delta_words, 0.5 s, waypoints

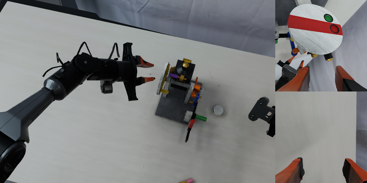R 475 817 329, 33 69 64, 36 -72 59, 54. L 33 689 386, 78 56 28, -10 -34 94, 33. Camera 895, 0 91 42, 100 0 0

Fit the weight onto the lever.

R left 30 down 28 near 20 tipnear 15 cw 7 tipleft 16 open 1 L right 0 open 1
